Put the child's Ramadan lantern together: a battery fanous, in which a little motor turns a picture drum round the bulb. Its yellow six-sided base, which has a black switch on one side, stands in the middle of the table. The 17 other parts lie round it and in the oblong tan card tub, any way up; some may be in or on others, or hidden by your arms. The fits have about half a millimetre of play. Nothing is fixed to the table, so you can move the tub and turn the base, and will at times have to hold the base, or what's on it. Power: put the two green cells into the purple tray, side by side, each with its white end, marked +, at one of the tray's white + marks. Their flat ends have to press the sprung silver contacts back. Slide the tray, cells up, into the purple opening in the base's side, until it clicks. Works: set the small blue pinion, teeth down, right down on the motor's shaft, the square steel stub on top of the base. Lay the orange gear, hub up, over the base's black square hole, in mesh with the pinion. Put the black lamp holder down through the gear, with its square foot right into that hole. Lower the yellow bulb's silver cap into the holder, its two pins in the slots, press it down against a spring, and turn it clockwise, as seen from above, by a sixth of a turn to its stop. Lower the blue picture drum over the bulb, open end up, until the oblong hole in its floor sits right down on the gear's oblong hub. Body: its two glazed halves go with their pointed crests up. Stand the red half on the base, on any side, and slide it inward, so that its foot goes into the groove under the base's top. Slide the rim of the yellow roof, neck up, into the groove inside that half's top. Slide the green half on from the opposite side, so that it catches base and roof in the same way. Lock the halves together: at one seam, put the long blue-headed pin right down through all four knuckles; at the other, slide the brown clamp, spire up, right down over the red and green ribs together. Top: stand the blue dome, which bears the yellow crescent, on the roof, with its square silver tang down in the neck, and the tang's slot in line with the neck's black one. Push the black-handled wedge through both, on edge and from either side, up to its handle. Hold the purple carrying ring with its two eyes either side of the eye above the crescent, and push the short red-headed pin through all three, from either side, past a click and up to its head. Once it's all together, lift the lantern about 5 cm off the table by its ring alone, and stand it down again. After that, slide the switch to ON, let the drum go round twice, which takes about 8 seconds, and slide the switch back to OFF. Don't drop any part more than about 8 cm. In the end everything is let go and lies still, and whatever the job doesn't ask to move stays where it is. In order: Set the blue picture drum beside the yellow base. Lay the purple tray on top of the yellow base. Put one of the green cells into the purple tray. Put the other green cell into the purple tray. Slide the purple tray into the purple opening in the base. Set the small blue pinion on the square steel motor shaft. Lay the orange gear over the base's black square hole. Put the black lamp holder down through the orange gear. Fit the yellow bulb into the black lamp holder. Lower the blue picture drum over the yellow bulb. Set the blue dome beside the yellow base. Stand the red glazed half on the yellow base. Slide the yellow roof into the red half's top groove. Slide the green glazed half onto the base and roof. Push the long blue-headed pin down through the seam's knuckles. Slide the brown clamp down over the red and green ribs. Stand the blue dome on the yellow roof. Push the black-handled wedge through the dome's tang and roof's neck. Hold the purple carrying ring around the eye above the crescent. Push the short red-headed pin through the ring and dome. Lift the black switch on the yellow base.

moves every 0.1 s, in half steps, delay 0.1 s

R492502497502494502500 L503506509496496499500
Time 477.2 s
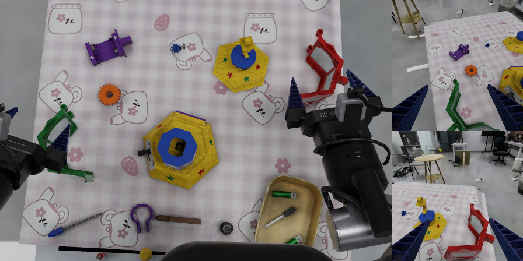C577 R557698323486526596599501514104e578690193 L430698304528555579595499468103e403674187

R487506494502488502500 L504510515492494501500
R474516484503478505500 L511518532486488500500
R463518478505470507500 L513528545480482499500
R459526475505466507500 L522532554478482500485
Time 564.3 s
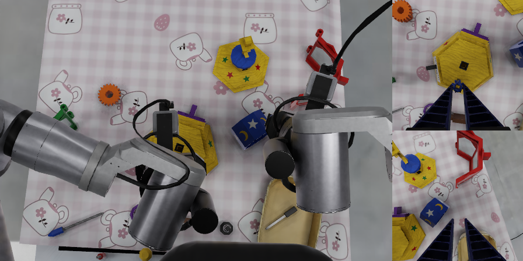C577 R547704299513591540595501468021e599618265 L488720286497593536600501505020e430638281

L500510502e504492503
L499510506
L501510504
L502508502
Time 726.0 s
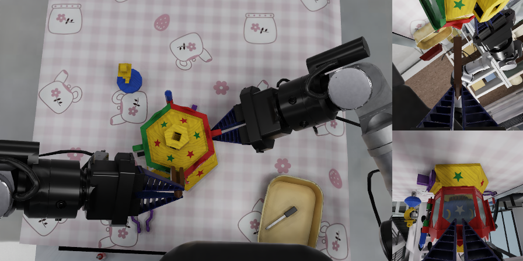C577 R506715297425564486518500402011e588674249 L494684268593536503517448584012e383655219

L505500505471478489490
L507500505469478489490
L507498507469478489490
L507498505469480489490
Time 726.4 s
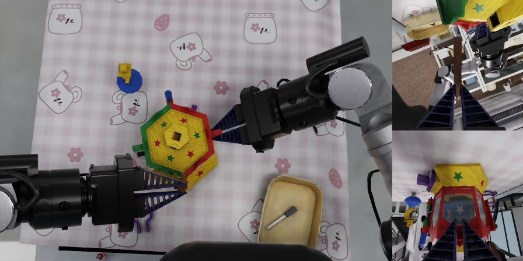C577 R506715297425564486518500402011e588674249 L496684269594531512499468595012e383655215

L507500505471480489490e505510479
L505504505479484491490e505512481
L503506505487490494490
L501508504488492496490
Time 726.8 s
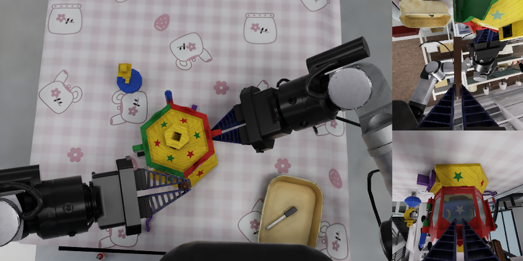C577 R506715297425564486518500402011e588674249 L497684270594527518486484598012e383656212

L501506504492494497490
L499508504
L497510504
L498510502
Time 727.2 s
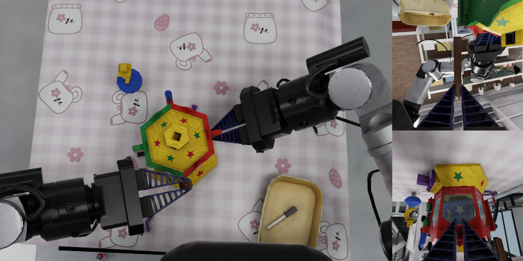C577 R506715297425564486518500402011e588674249 L497685271594526520482490598012e384657211

L500506502
hold
hold
hold
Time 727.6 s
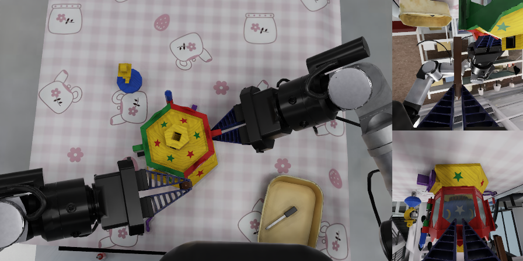C577 R506715297425564486518500402011e588674249 L497686271594526520482490598012e384658211

L499506506500496500490
L499512506
L498510502
L498510502
L498510502
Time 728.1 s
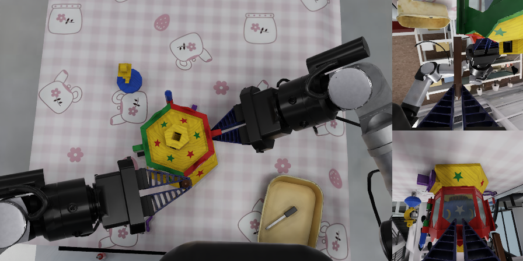C577 R506715297425564486518500402011e588674249 L497688271594526522480490598012e385659210

L500510502
L500510502
L500510502
L500510502
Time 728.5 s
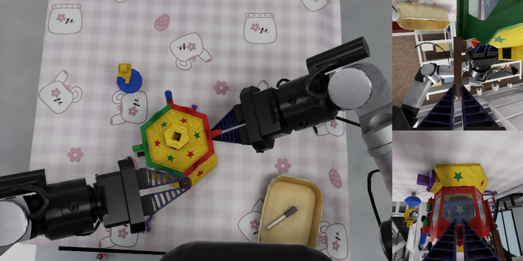C577 R506715297425564486518500402011e588674249 L497690272594526522480491598012e385660210

L500506500
hold
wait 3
L500510502
L500520502
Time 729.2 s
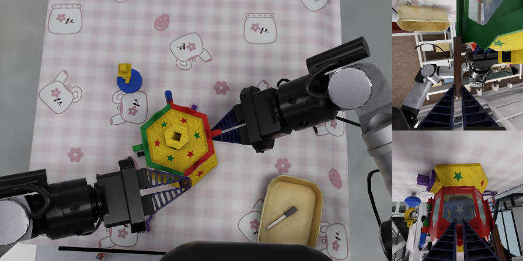C577 R506715297425564486518500402011e588674249 L497691272594526522480490598012e386661209

L497530504
L497534504500498500490
L499522504
L499520504
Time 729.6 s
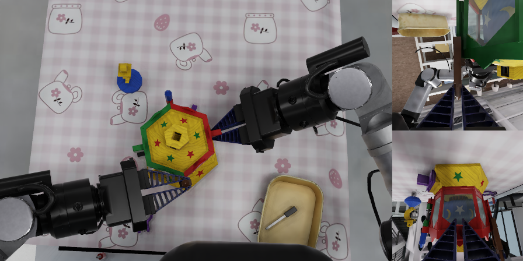C577 R506715297425564486518500402011e588674249 L497697272594526522480490597012e388665208

L497524504
L497524504
L497520504
L497516504
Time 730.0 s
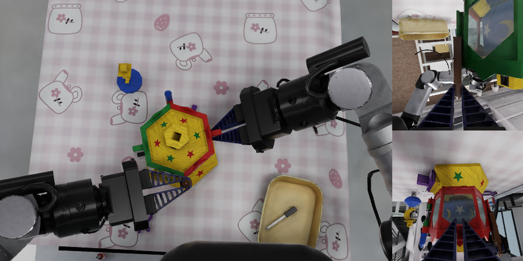C577 R506715297425564486518500402011e588674249 L497700273594526522480490597012e390667208

L497516504
L497516504
L497514504
L497514504
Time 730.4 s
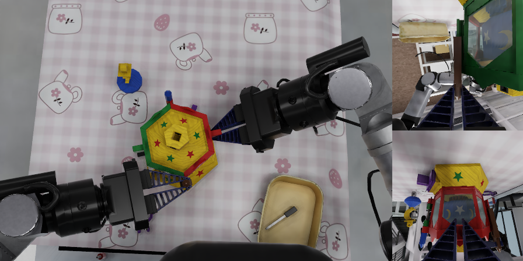C577 R506715297425564486518500402011e588674249 L497702273594526522480490597012e391669208

L498510502
L498508502
L498506502
L498506502
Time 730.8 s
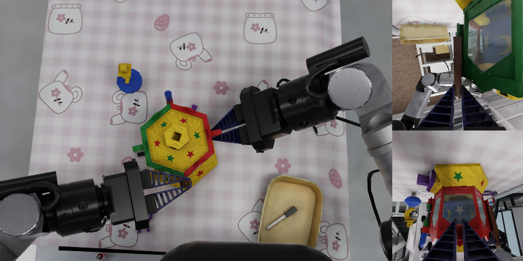C577 R506715297425564486518500402011e588674249 L497704273594526522480490597012e391669207

L498504502
L498504502
L498502502
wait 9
R500500500500498500514 L500502502500500500514
R500500500500498500511 L500502502500500500511
R502500500500500500508 L500500500502500500508
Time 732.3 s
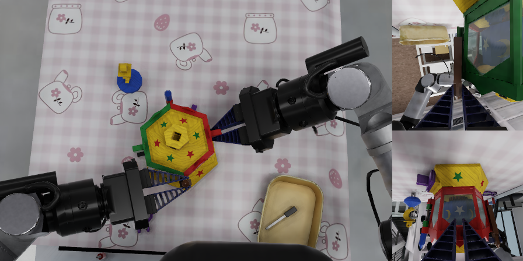C577 R506715297425564485519500402017e588674249 L497705273594526522479491597019e392669207

R504498503 L504494499
R504496503 L505494497
R504496503 L505494497
R510490504 L499494496
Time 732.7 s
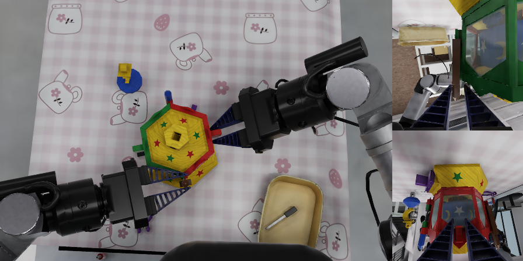C577 R506715297425564485519500402021e588674249 L496705274594527523479490597023e392669207

R515486505 L493492493
R521480505 L481488491
R521480505 L477486490
R519480507 L481488491
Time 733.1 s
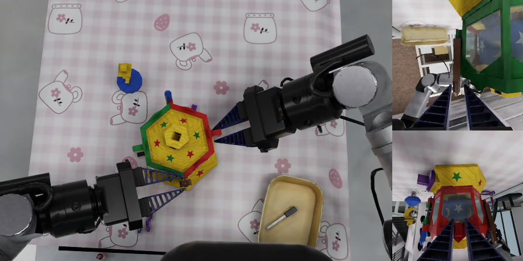C577 R508713297425564485519500402021e589673249 L493704273594527523479490597023e391668206

R515484506 L487490492
R509488506 L489490494
R506492503 L491490494
R504494503 L493492495
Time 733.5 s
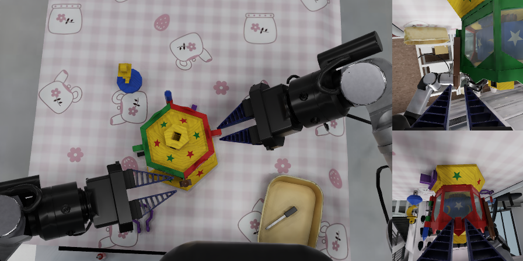C577 R510712298425564485519500402021e591672250 L490703272594527523479490597023e390666203

R504494503 L493492493
R504494503 L493492495
R504494503 L495492495
R502496502 L497492495
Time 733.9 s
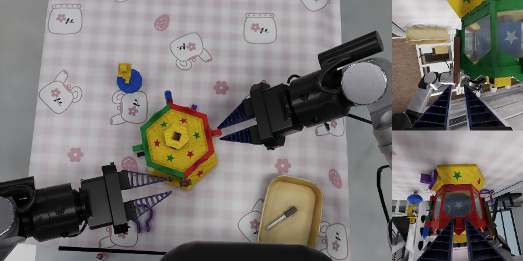C577 R511711298425564485519500402021e591672250 L488703272594527523479490597023e389665202

L499494496
L503494496
L503494496
L503494496
L505494497
L505494497
L505494497
L505494497
L505494497
L502496498
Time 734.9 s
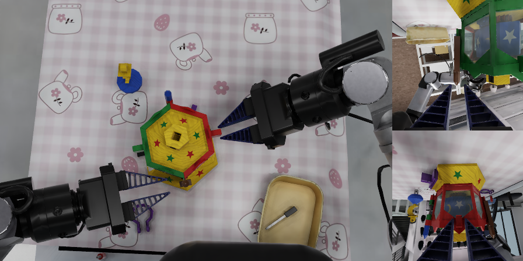C577 R511711298425564486519500402021e591672250 L487702271594527523479490597023e389664202

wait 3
R509498497500500498500 L494494501498498500500
R515496496503498496500 L485490504
R531502481506494489500 L474478520493490507500
R544510467507490481500 L466468535488482514500
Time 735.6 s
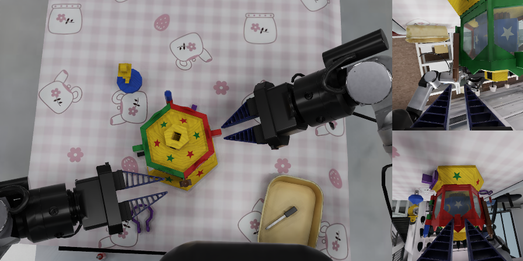C577 R513710297427566486520501402021e593671249 L485700272593528524477492597023e387661202

R547522457508488475500 L471468544487480516505
R544528450510486473500 L474474547487480516505
R533522459507488481500 L482480536492486513500
R533522459507488481505 L484488536492486515510
